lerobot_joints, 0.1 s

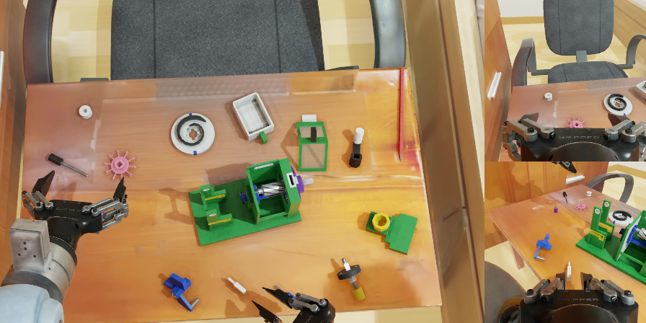R joints -27 38 -87 108 36 12 39, 222 -38 62, 53 61 -59, 77 -64 3, 23. L joints 88 -81 -31 -114 -6 30 6, 408 210 131, 79 -13 -60, -15 -99 2, 104. Camera 102 -2 1099, 31 -2 -95, -5 -100 0
{"right_j1.pos": -26.5, "right_j2.pos": 37.6, "right_j3.pos": -86.9, "right_j4.pos": 107.9, "right_j5.pos": 36.4, "right_j6.pos": 11.6, "right_j7.pos": 38.6, "right_grip.pos": 22, "left_j1.pos": 87.6, "left_j2.pos": -80.6, "left_j3.pos": -31.0, "left_j4.pos": -114.3, "left_j5.pos": -6.4, "left_j6.pos": 29.7, "left_j7.pos": 5.9, "left_grip.pos": 100}

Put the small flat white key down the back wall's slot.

{"right_j1.pos": -27.7, "right_j2.pos": 38.7, "right_j3.pos": -86.6, "right_j4.pos": 106.2, "right_j5.pos": 37.7, "right_j6.pos": 12.0, "right_j7.pos": 39.5, "right_grip.pos": 22, "left_j1.pos": 87.6, "left_j2.pos": -80.6, "left_j3.pos": -31.0, "left_j4.pos": -114.3, "left_j5.pos": -6.4, "left_j6.pos": 29.7, "left_j7.pos": 5.9, "left_grip.pos": 100}
